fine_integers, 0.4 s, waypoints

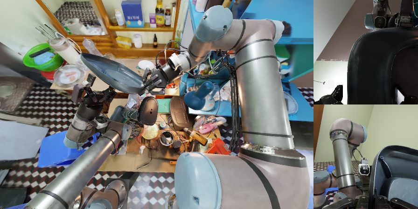R 499 65 475, -54 82 -20, 77 57 28, 8. L 520 185 530, 68 -52 51, 44 -27 -86, 88. Camera 305 -13 790, 41 3 -91, 3 -100 -2
49911,6498,47455,-6404,-17511,-9082,840,52036,18476,52964,-5218,11304,-19409,8759

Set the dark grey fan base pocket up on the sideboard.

49921,6482,47458,-6394,-17521,-9096,0,52776,17929,53500,-5283,11338,-19408,4760
